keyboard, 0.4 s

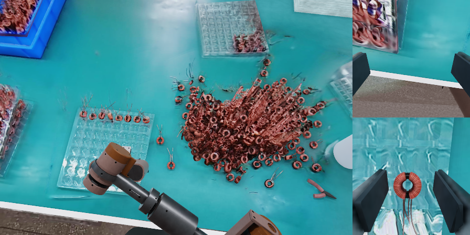R -150 751 145, 5 94 34, 100 -1 -9, 44. L -555 650 121, -2 100 1, 100 2 4, 78. Camera 786, 0 93 37, 100 0 0

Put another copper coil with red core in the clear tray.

R> d39 r30 s6 i1 q1 z10 L> x1
